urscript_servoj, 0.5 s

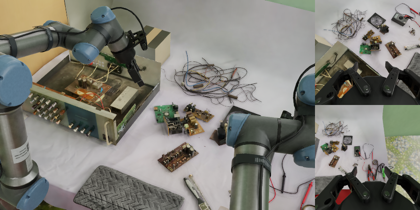R joints -72 -54 -113 -77 82 16, 370 -467 401, 45 -1 -89, -2 -100 0, 87. L joints -93 -95 -105 -54 72 43, 555 161 237, 24 -31 -92, -76 -65 2, 88. Camera -581 -507 1307, 65 34 -68, 46 -89 0
servoj([-1.2601, -0.9432, -1.9720, -1.3523, 1.4233, 0.2780]) # right
rq_move(1) # right
servoj([-1.6280, -1.6495, -1.8347, -0.9479, 1.2651, 0.7509]) # left
rq_move(0) # left

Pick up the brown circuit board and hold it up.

servoj([-1.6327, -1.6230, -1.8456, -0.9487, 1.2230, 0.8285]) # left
rq_move(1) # left
